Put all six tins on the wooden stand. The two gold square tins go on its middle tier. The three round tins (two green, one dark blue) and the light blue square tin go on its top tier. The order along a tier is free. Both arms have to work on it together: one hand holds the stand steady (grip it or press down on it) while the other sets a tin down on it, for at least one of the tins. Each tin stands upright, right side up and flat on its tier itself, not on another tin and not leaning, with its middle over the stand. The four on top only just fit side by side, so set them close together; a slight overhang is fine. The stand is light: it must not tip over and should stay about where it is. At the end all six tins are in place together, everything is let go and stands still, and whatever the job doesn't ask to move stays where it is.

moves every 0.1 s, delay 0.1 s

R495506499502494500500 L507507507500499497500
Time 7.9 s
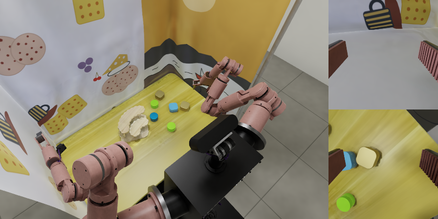C555 R556761475479594526597522498082e560736421 L375697354439535571522594472081e473624305

R491514498503489499500 L515517513499498494500
R490518496503486498500 L527527524499498490500e537522507
R490518496504483498500 L534534531499496486500e542526505
R490517497504483498500 L537537534498496484500
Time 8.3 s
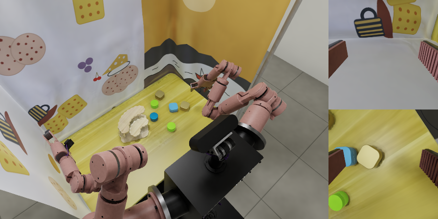C555 R551766475475593527596520520082e562740417 L384707363441545567538589474081e481628306

R491516497504483498500 L537537535498495482500
R492515497504483498500 L538537535498494480500
R493515497504483498500 L538537535499494479500e492497504
R493514497504483498500 L537537533499494478500e483496510
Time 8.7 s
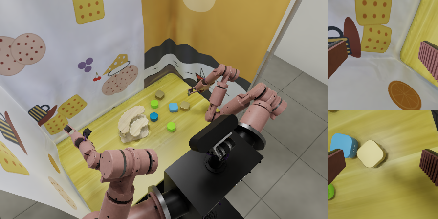C555 R546771474470592526587516547082e566745413 L399721378450561562565574480081e484629305

R493514498504484498500 L535537530498494479500
R492514498504483498500 L535536531499494478500
R492515498504483498500e520513499 L536537531499494477500
R492515498504483499500e522513500 L536538531498493477500
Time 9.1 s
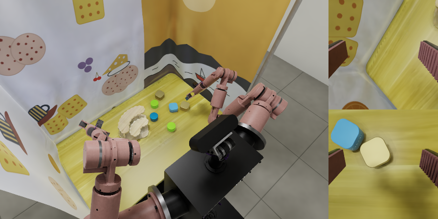C555 R541776472465591523572510569082e571749411 L414736392467575558586549486081e471628311

R493516498505483498500 L536539532498493478500
R492516498505483498500 L537540532499494479500
R490517497504483498500 L537542531499494479500
R490517498504485499500 L535544529498494481500
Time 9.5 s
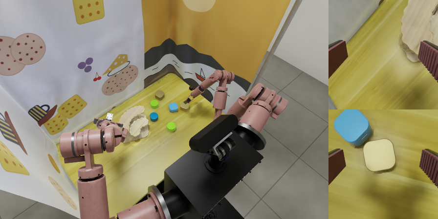C555 R536783471461590520551503586082e578752411 L429751407486582555598520495081e455633321

R490516498503487499500 L532544527498495483500
R496510498501494499500 L524538517499497488500
R500504500 L515533509499497492500
R502502501 L507520502499499496500
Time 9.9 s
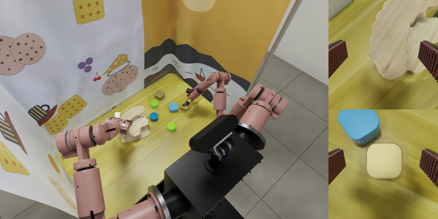C555 R534786471459590518540500591082e581754410 L438765416498584554600502501081e446643330

R502502500 L503508498
R501502500 L502503498
R501501500 L502503498
L502502498
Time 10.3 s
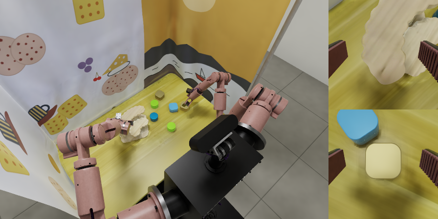C555 R534786471459590518541500591082e581754409 L438767416499584554600500501081e445647332

L501502498
L501502499
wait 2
R500512500 L500510498
R501524500 L500520497499501500500
R501529498 L499525497
R500529499 L499524499500501500500
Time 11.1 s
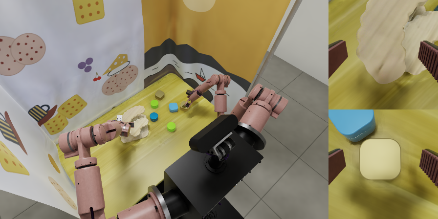C555 R535794472460590519541500591082e583755406 L439774416500585553600500500081e445650333

R500523499 L500520498
R500517498 L500515499
R500510499500500500460 L501508500499500500478
R501505499500500500460 L500505499499501500478
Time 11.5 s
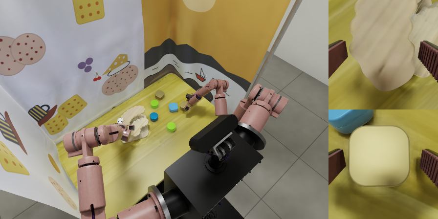C555 R534802472460590518541500591074e585757402 L439779416500585553600501500076e446655335

R500502500500500500460 L499503500500501500483
R500501500500500500474 L499502500499501500487
R500500500500500500474 L500501500499501500487
R500500499500500500474 L500501499500500500487
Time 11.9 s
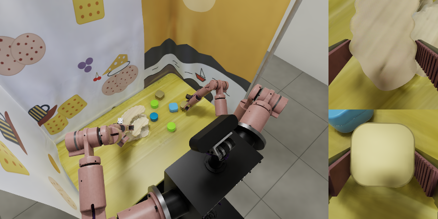C555 R534802472459589519541500591058e586757402 L439779416500585553600500499072e447655336

hold
hold
hold
hold
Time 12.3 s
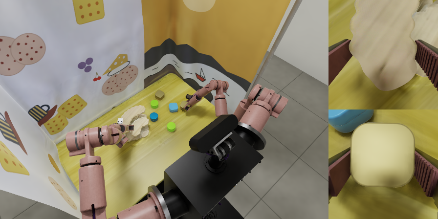C555 R534802472459589519541500591058e585757402 L439779416500584554600500499072e448655336

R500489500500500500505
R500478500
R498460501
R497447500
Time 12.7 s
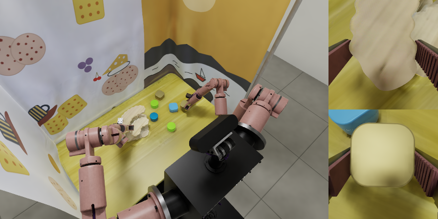C555 R534793470460590517541501591058e582755406 L439779416500584554600500499072e448655336

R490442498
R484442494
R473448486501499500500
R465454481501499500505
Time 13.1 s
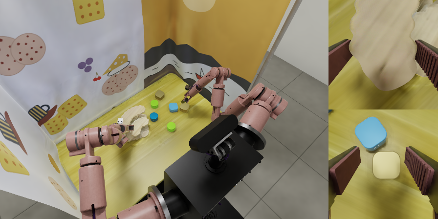C555 R528771467461590518541500591053e573748415 L439779416500584554600500499072e448655336

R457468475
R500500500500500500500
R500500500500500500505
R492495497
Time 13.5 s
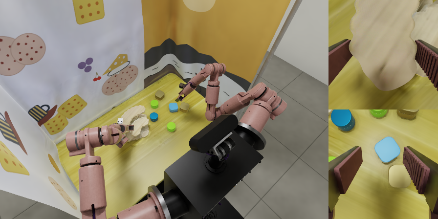C555 R522765463461590518542500591049e566743416 L439779416500584554600500499072e448655336

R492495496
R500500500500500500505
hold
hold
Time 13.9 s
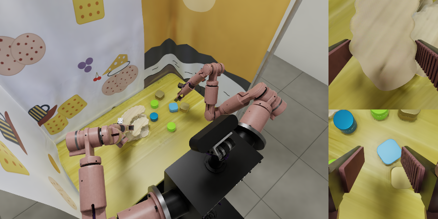C555 R519763461460590518541500591042e565742415 L439779416500584554600500499072e448655336

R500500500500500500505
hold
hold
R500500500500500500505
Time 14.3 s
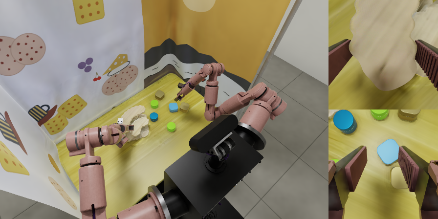C555 R519763461460590518541500591038e565742415 L439779416500584554600500499072e448655336

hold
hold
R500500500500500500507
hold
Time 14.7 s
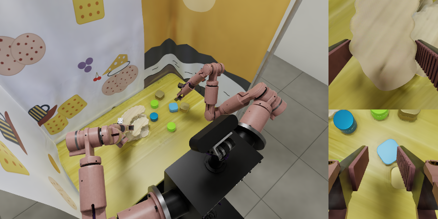C555 R519763461460590518541500591034e565743415 L439779416500584554600500499072e448655336

R505508502500500500540
R510515505500500500540
R518527509500500500538
R522535512500500500519
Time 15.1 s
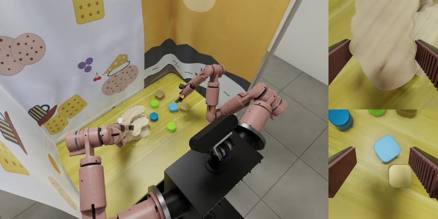C555 R523769463460590518541500591074e570746413 L439779416500584554600500499072e448655336

R525539511499500500507
R525539511
R520530509
R515522506
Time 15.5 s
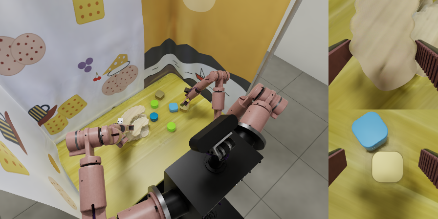C555 R531783468460590518541500591080e578752410 L439779416500584554600500499072e448655336

R507511503
R503503500
hold
hold
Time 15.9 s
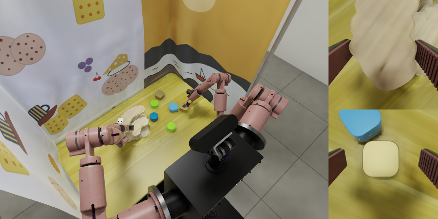C555 R534787469460590517541501591080e582755408 L439779416500584554600500499072e448655336

R498512499
R497523498
R499528497
R500528498
R500523498
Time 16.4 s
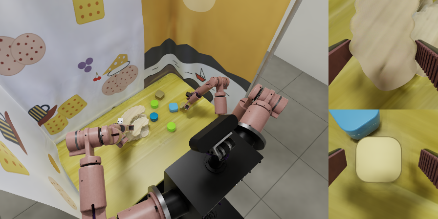C555 R534797470460590518541500591080e584756404 L439779416500584554600500499072e448655336

R500517498
R500510499500500500460
R500505499501500500460
R500502500500500500460
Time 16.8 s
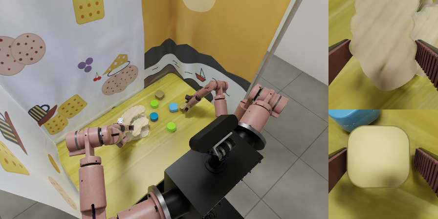C555 R533802469460590519541499591058e586757401 L439779416500584554600500499072e448655336

R500501499500500500474
R501500500500500500474
R501500500500500500474
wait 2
R500489499500500500505
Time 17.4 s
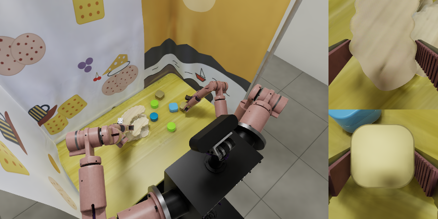C555 R533802469459589519541500591058e585757401 L439779416500584554600500499072e448655336

R500478500
R498461501
R497448501
R491443498
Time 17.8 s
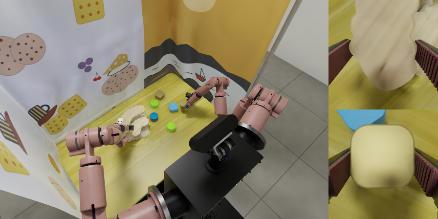C555 R533790468460590517541501591058e582755405 L439779416500584554600500499072e448655336

R485442495
R474448488
R465454482501501501500
R456467475
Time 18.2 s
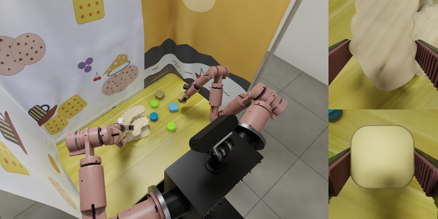C555 R526768464461590519542500591058e570747414 L439779416500584554600500499072e448655336

R451477472
R449489469500500500500
R448496468
R448501466
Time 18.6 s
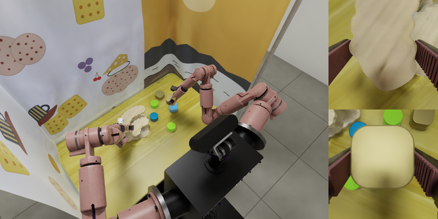C555 R503761450461590520543499590058e558738406 L439779416500584554600500499072e448655336

R448502466500500500500
R449504467
R449504467499500500500
R451507468e491487495
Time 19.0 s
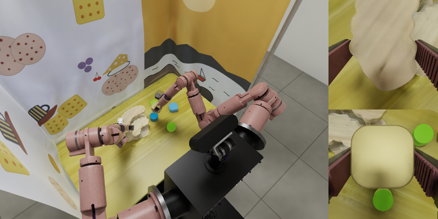C555 R482763437461590520545500589058e553732396 L439779416500584554600500499072e448655336

R452510469e492488502
R473518484
R492524493
R499516498
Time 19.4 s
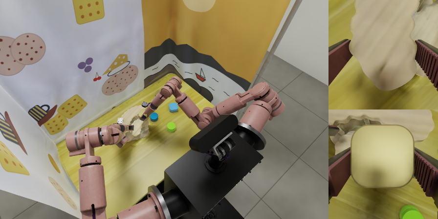C555 R469769428461590519544500590058e551729394 L439779416500584554600500499072e448655336

R500505499e504504507
Re502503508
hold
hold
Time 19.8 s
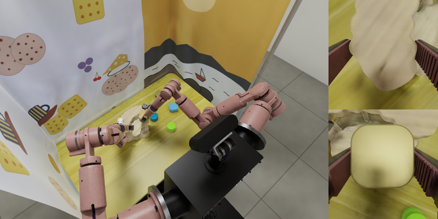C555 R469771428461590519544500590058e553731396 L439779416500584554600500499072e448655336

hold
R501507503
R502515506
R502521504
R501523501501501500500e512512509
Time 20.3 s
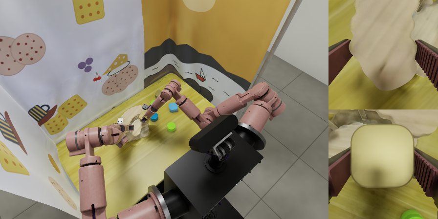C555 R469774430461590519544500590058e554733396 L439779416500584554600500499072e448655336

R500522501e511511511
R499521504
R499517503
R499513502
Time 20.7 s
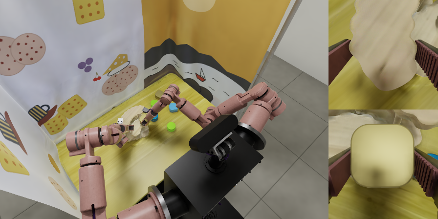C555 R468784431461590520545499589058e557737399 L439779416500584554600500499072e448655336

R499507501
R500504500
R500502500e503503508
R501502500e503502509
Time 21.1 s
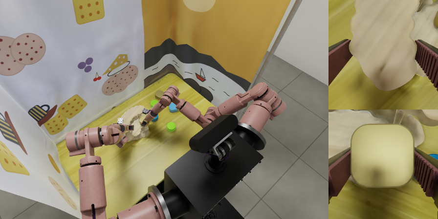C555 R468786431460590520545500589058e558737399 L439779416500584554600500499072e448655336

R501502502500499500514
R500501500500500500514
R501501500500500500511
hold
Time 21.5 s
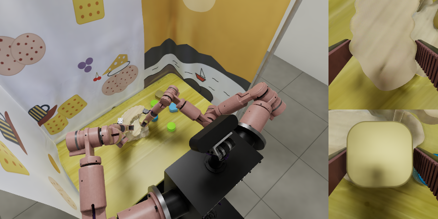C555 R468787431461590520545500589070e559738401 L439779416500584554600500499072e448655336

hold
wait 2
R505488497
R510477495
R516462493500501500500 L500500500500500500514
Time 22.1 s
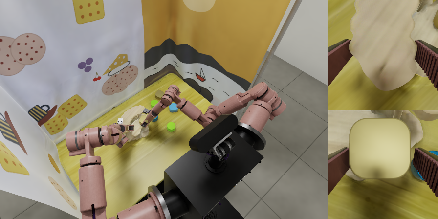C555 R471783430461590520545500589070e558737401 L439779416500584554600500499072e448656336

R521450492 L500500500500500500510
R525447502500502501511 L500501499500501500509
R528449513500503501511
R524471534501504501508 L499490498
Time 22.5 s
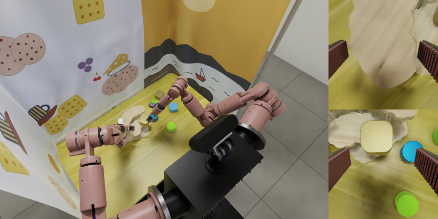C555 R482761430462590520547500588079e556735404 L439780416501585553600500498080e447654335

R520492552501504501500 L497479497
R515512558500504500500 L488468489
R509523558500504500500 L481463480
R507529556500504499500 L474464472
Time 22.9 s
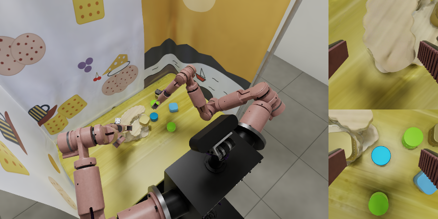C555 R487763453462590523552500586080e558735415 L434770409500585552600501499080e442645330

R507531555500504499500 L471468467
R506531555500504500500 L469473466
R506530554499503500500 L469477467
R506530553499503499500 L475483474
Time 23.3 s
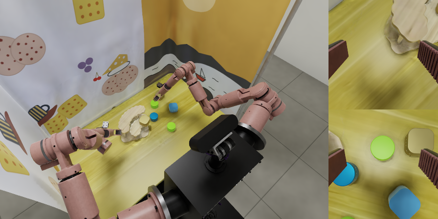C555 R489775474463590524556500583080e563737423 L424760397501585552600500498080e434634321

R506529553500503499500 L482488480
R505522541 L491494490
R504516530500502500500 L497498498
R501508515
